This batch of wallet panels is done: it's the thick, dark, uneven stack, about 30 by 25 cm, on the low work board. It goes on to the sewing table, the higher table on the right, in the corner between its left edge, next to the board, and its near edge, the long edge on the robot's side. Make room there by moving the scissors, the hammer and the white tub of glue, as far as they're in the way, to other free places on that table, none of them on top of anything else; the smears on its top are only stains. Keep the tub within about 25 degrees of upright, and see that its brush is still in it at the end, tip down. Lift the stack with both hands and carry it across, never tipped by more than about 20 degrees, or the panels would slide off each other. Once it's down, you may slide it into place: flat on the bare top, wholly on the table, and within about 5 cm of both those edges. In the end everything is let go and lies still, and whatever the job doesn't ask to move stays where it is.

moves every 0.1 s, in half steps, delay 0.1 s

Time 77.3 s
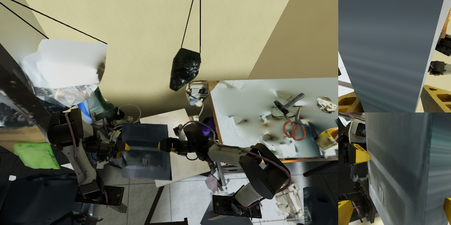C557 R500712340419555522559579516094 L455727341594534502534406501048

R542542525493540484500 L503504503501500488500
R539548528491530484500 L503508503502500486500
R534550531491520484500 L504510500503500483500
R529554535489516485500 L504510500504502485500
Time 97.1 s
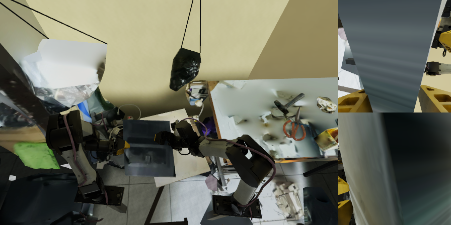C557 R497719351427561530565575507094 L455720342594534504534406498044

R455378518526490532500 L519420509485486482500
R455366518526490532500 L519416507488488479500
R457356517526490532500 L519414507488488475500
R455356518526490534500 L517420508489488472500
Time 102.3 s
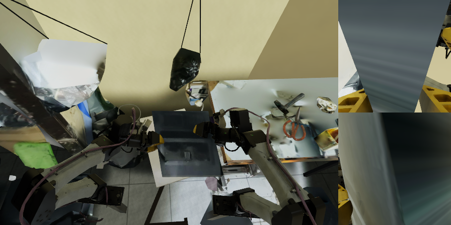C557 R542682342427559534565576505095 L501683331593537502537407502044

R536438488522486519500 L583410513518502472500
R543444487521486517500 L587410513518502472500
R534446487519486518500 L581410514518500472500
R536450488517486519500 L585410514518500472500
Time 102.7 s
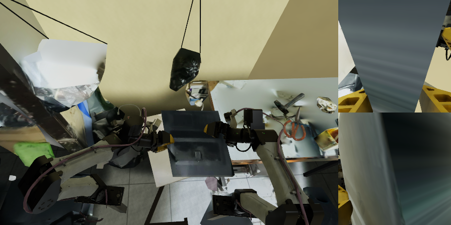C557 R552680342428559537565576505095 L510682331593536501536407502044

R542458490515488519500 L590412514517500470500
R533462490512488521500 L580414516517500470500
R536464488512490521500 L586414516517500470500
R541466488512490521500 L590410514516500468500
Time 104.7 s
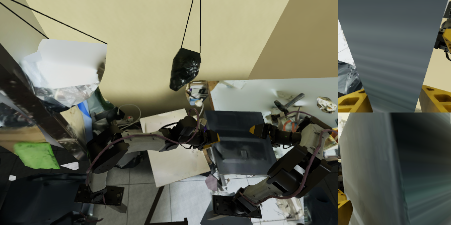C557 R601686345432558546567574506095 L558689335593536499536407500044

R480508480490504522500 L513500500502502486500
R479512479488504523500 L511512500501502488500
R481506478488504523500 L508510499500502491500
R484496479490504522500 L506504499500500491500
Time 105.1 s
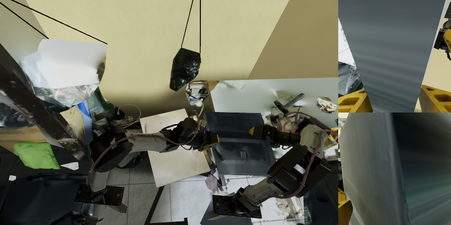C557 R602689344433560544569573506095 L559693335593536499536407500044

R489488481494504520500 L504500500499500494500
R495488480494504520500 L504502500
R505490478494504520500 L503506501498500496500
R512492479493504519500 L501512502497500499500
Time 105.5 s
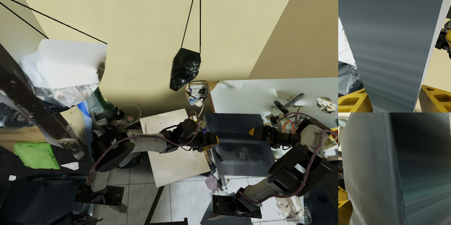C557 R603689344433559545568573507095 L559694335593536499536407500044

R516494477492504517500 L501512502
R513494476490502518500 L501506502497500499500
R508498474489502518500 L499512503
R505506473485502520500 L499514503
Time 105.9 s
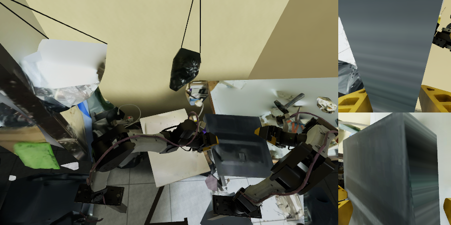C557 R609688344435559548571570509094 L558695335593537499537407501044

R500510471483502521500 L498514501
R496510471483502521500 L500512500
R490494474486504513500 L500512500498500501514
R487480477488506508500 L498514501
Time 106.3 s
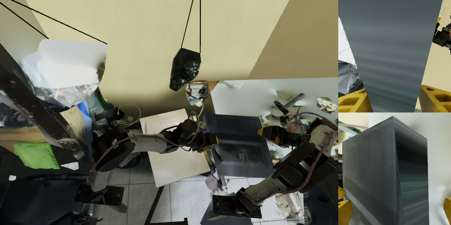C557 R612687344435559549571570510094 L558695335593537499537407501046

R487466482490508502500 L501510502497500499528
R485460481491510500500 L500508500499502498520
R486464480489512500500 L502506499498502496511
R486476480487510501500 L502506499
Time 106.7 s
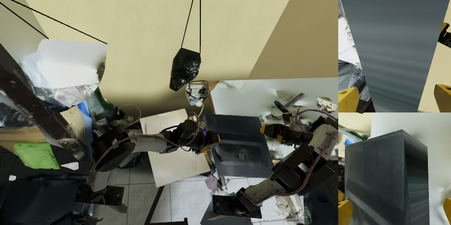C557 R613682345440561552575565511094 L558696335592538500538408502077

R487488482485510505500 L502506499
R487494482485508507500 L502506499
R487494482485508507500 L502506499
R487492482485508505500 L502506499
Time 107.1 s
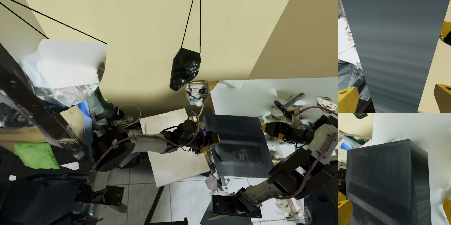C557 R613677345444562555578561510094 L558696335592538500538408502077

R485492482486508504500 L502506499
R485496482485506507500 L502504499
R486504480484506509500
R488510479483504512500 L504492500
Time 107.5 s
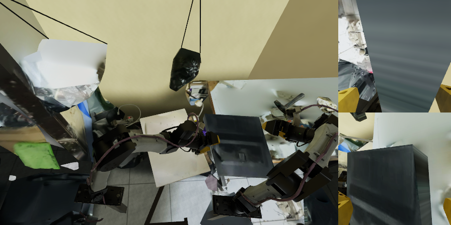C557 R613674346448563557581558510094 L558698335592539499539408503077

R486514480483504512500 L504490500
R486514478483504512500 L504492498
R486514478483504512500 L504492498
R486514480483504512500 L504492498
R486514480483504512500 L504492498
R486514478483504512500 L504492498
R486514478483504512500 L504492498
R486514478483504512500 L504492498
R486514480483504512500 L504492498
R486514480483504512500 L504494498
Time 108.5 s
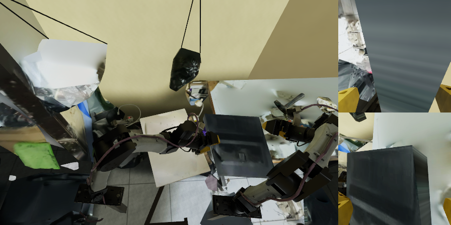C557 R613674346448564557581558509094 L558698335593538500538408502077

R486512480485504511500 L502494499
R486512480486504513500 L502496499
R486512480486502513500
R486512480486502513500
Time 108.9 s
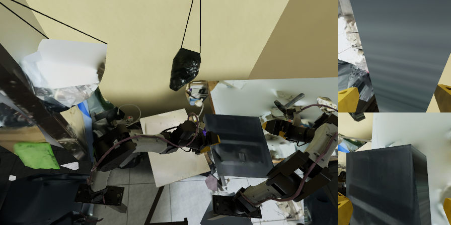C557 R613674346448564556581558508094 L558697335593537499537407502077

R486512480486504513500
R487512482488504512500
R487512482487502510500
R487512482487502510500
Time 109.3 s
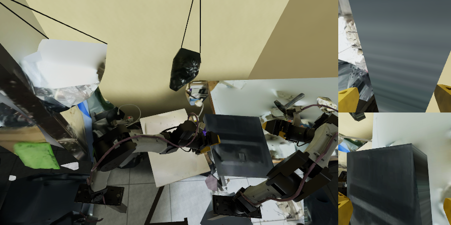C557 R613674345448564556581559508094 L558697335593537499537407502077

R487512482487502510500
R487512482488504512500
R487512482488504512500
R488510483490502511500
R489510485489502509500
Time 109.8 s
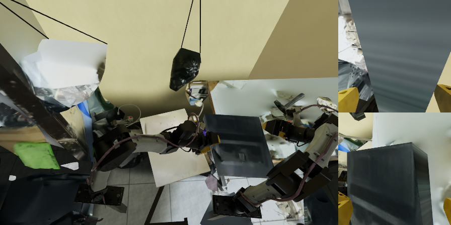C557 R613675345448564556580559507094 L558697335593537499537407502077

R489510485489502509500
R491510484489502509500
R492510486491502509500
R492510486491502509500
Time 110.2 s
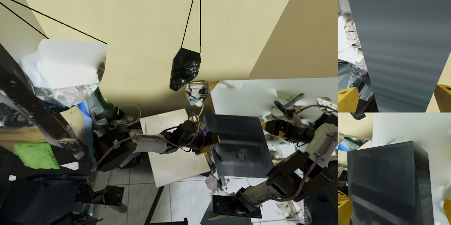C557 R612675345447565555580559507094 L558697335593537499537407502077

R492510488491502509500
R492510488491502509500
R497506493495502502500 L483496492503500503500
R499500498497500497500 L467496484510500507500
R505490506500498487500 L445494470521500512500
R511482515505496478500 L429484460532500516500
R516474521511496471500 L440476450543500522500
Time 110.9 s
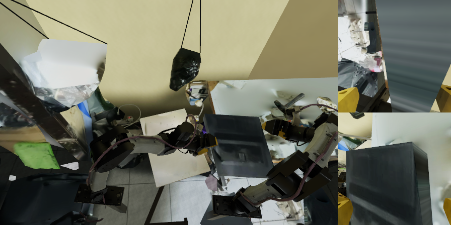C557 R613673346450566555583555509094 L553698332591541500541409498077

R519474522512496468500 L456480447549500526500
R522474523512496468500 L468492449553498531500
R524476524511496466500 L466508454554496537500
R525476526511496466500 L464514459555494539500
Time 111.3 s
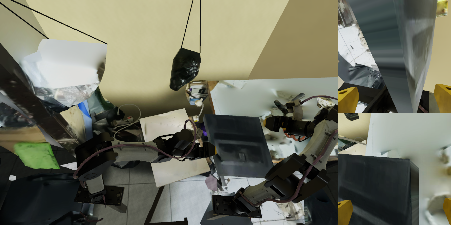C557 R615668350459570559591539517094 L550693321588548507548415477077

R525476526511496466500 L462510465558494540500
R525476526513494466500 L465500466559494537495
R528474527515494465500 L466490469560494534495
R529474526514494463500 L472480473561492532495
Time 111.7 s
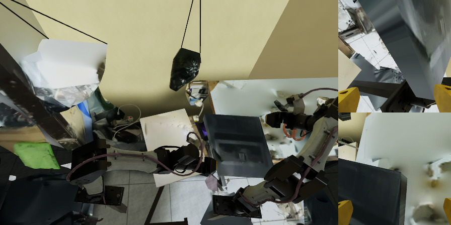C557 R618665354467571562594526521094 L548697313580558517559430459074

R528474527514494463500 L476476476562492531500
R526476523514494467500 L482478480562492531500
R522480519511496471500 L488484483561492534500
R518488511506498480500 L495496489562492535500
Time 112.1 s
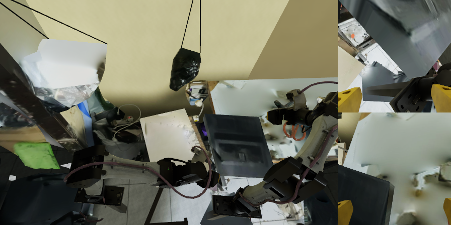C557 R621660358476571566596508526094 L549693303573560533565452441071

R513492505505498487500 L500512489562490540500
R510496502503500492500 L500520491561490543494
R509498500501500493500 L505516491563492542494
R507498501502500495500 L506510508553492535500
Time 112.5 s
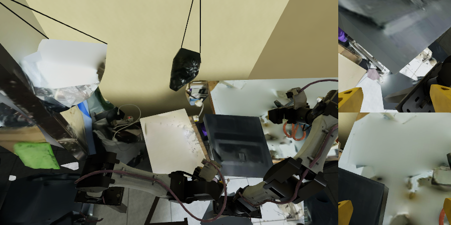C557 R621660359478571567596505526094 L554695297565559548570478433065

R506498499 L504506524544492528500
R506498499 L502502534535492524500
R506498499 L501498532529494520500
R506498499 L499498531523494516500
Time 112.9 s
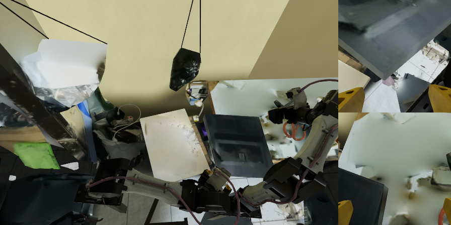C557 R621660359478571567596504527094 L558696297560557557572493431065

R506498499 L495500533517496514500
R506498499 L493502534514494511500
R506498499 L495500533511496510500
R506498499 L498500529510496508500
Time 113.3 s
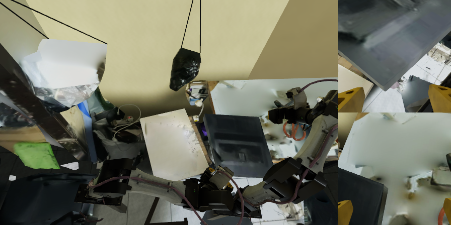C557 R622660359479571567596504527094 L559697300558556559572497431065

R506500499 L497498523510496508500
R504500498 L494498516508496507500
L492498512508498507500
L490498511508498507500
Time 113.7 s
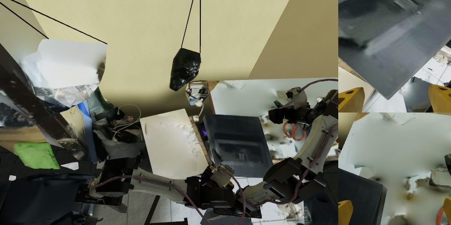C557 R622659359479571567596503527094 L560697301558556559572498431065

R504502498 L490498511508498507500
R504502498 L490498511508496507500
R504502498 L490498511508496507500
L490498511507496506500
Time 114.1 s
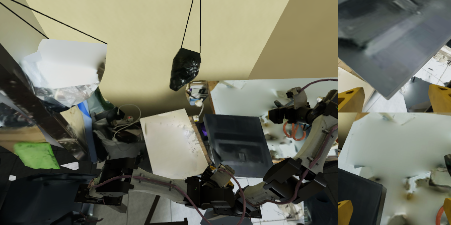C557 R622659359479571567596502527094 L560697301558556559572499431065

L490500511507496506500
L490502511507496506500
L488502512507496506500
L490502511507496506500
L490502511507496506500
L490502511507496506500
L488502512507496506500
L490502511507496506500
L489502509505498506500
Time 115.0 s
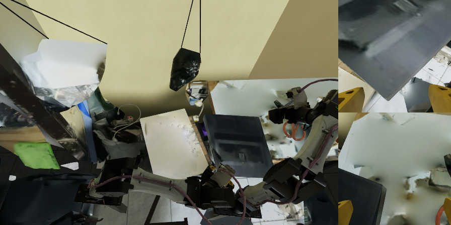C557 R622659359480571567596502527094 L560696302558555560572499431065

L491502509505498506500
L491502509505498506500
L491502509505498506500
L491502509504496505500
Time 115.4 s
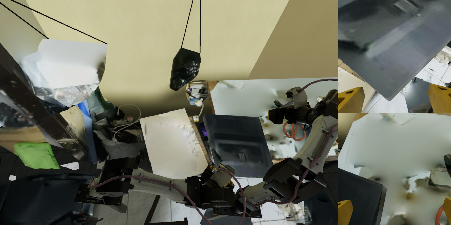C557 R622659359480571567596502527094 L560696302558555560572500431065

L491502509504496505500
L491502509504496505500
L491502509504498505500
L491502509504498505500
L498502521504496505500
L505502531502496505500
L511500543503494503500
L513498549505494502500
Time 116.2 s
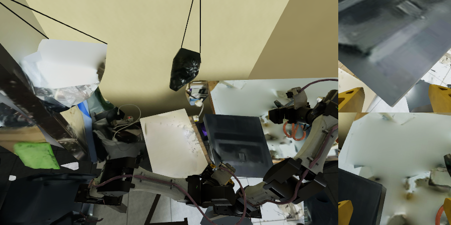C557 R622659359480571567596502527094 L562696305556555562574501433065

L513496547504494500500
L515490557505490498500
L523490569505492496500
L528492577505494496500
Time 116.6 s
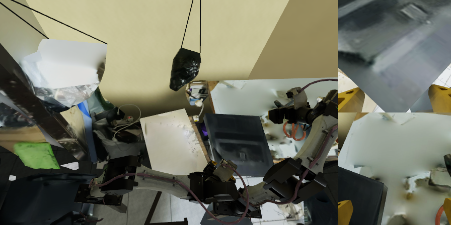C557 R622659359480571567596502527094 L564696308556554563574502433065

L530496581503494497500
L533496582503496497500
L532496580503496497500
L531496578505498496500
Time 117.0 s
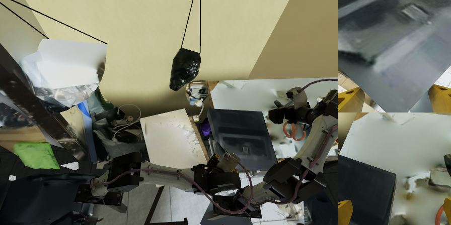C557 R622659359480571567596502527094 L568696315556554562574501432065

L531496578
L531496578505498496500
L532496580
L532496580504498498500
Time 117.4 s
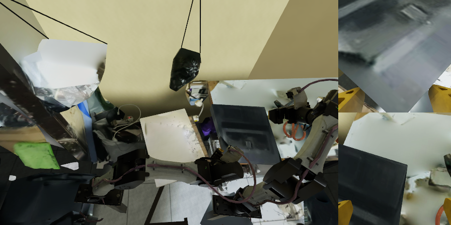C557 R622659359480571567596502527094 L573696321557554562573502431065

L530496581
L529496579504500498500
L527496578
L526496576
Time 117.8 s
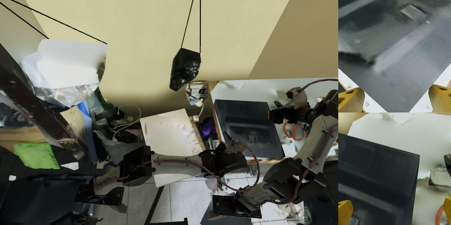C557 R622659359480571567596502527094 L578696329558554561572501430065

L524496572504500498500
L521496570
L510496557
L504496547
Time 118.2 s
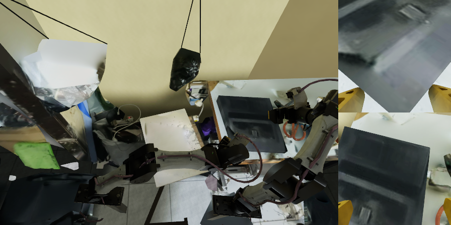C557 R622659359480571567596502527094 L583696336560553560570501429065

L498498538
L496498535
L488496521502496499500
L479496507
L464494483501500502500
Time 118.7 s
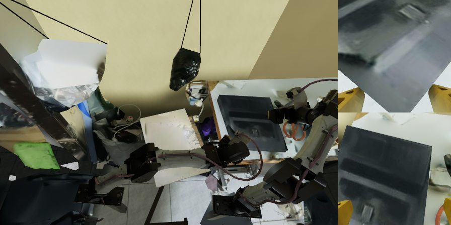C557 R622659359480571567596502527094 L583696336560554559570501428065

L450492461498502505500
L436480446498504505500
L429468436
L442468441
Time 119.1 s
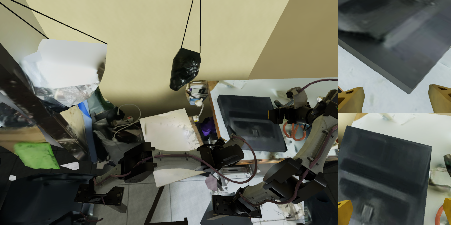C557 R622659359480571567596502527094 L575698331558557558569504427065

L439460449498502496508
L432456461499500494508
L422452469499496492505
L423440467501496488507
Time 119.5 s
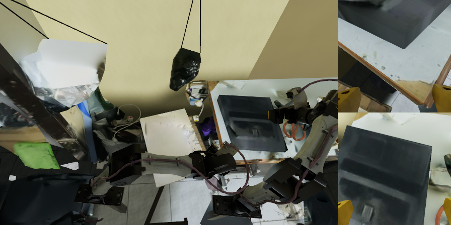C557 R622659359480571567596502527094 L564698324557560556567506426073

L424438462500496487507
L424446462501496488500
L420450464500496489508
L421454466500496489507
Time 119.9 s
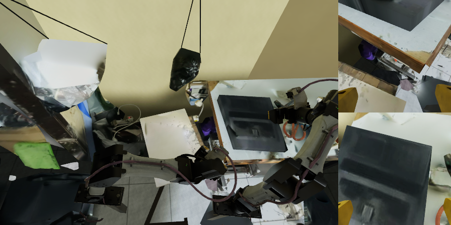C557 R622659359480571567596502527094 L554692319559558556566505425081

L422460468499496492500
L444466477499496494500
L450472481500494496505
L450482486501494497505
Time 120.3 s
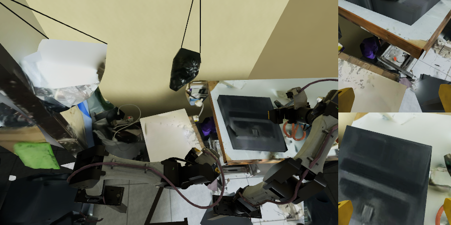C557 R622659359480571567596502527094 L545686314561555556567503425088

L444490484
L448486486
L456482489
L464486492
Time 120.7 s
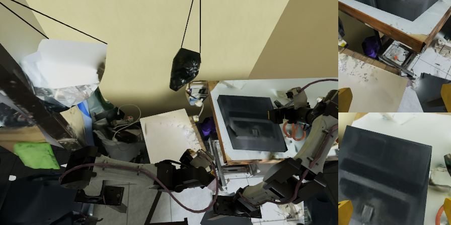C557 R622659359480571567596502527094 L540686312561556557567503426091

L465490492
L465492492
L463492491
L464490492
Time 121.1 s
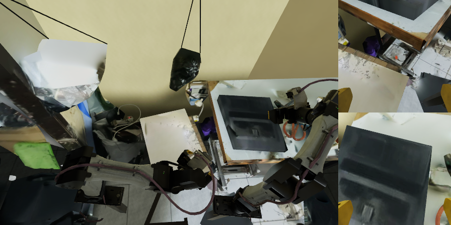C557 R622659359480571567596502527094 L537685310561555557567503426091

L467490495
L472492497
L477494497
L479496498
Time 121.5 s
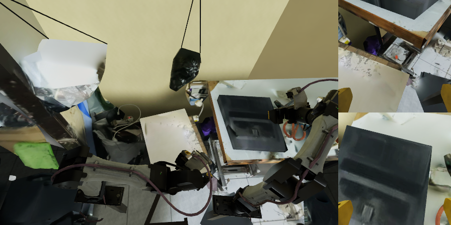C557 R622659359480571567596502527094 L536684310561555557567503426091

L479496498
L479496498
L479496498
L479494498
L479494498
L479494498
L479494498
L479494498
L484494499
L491496500
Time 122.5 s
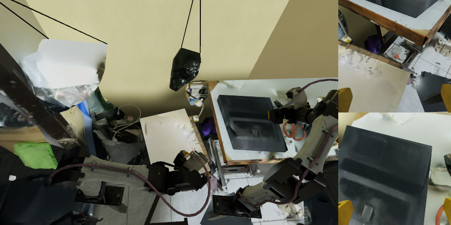C557 R622659359480571567596502527094 L534684310560555558568503426091

L496502500
L498504501
L497504499
L498504501
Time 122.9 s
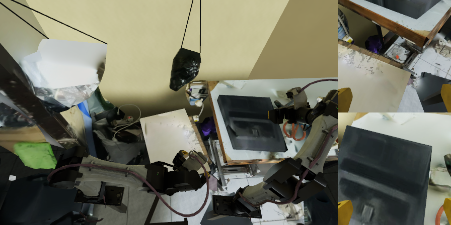C557 R622659359480571567596502527094 L533683310560555558568503427091

hold
hold
hold
hold
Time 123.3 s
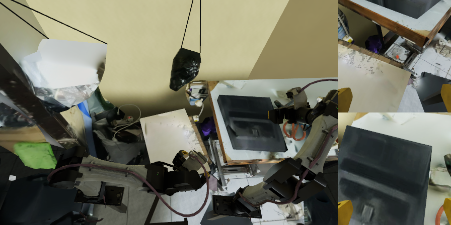C557 R622659359480571567596502527094 L533684310560555558568503427091

hold
hold
hold
hold
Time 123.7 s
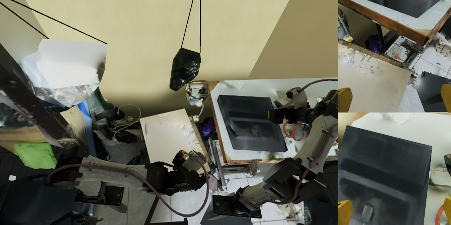C557 R622659359480571567596502527094 L533684310560555558568503427091

hold
hold
hold
